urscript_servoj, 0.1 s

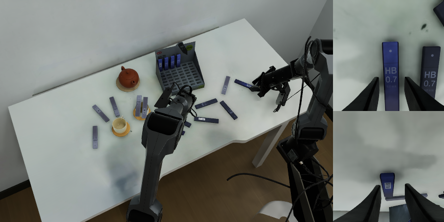R joints -22 107 -37 81 34 36, 317 -352 26, 48 35 -81, -58 82 1, 32. L joints -37 122 -77 14 48 -95, 300 47 18, 14 10 -98, 57 -82 0, 31. Camera -250 365 1123, 48 -25 -84, -46 -89 0
servoj([-0.3781, 1.8629, -0.6401, 1.4183, 0.6009, 0.6348]) # right
rq_move(174) # right
servoj([-0.6400, 2.1242, -1.3389, 0.2517, 0.8298, -1.6511]) # left
rq_move(177) # left

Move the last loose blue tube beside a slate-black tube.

servoj([-0.3826, 1.8825, -0.6409, 1.4601, 0.5846, 0.5872]) # right
rq_move(172) # right
servoj([-0.6387, 2.1298, -1.3226, 0.2570, 0.7975, -1.6571]) # left
rq_move(176) # left
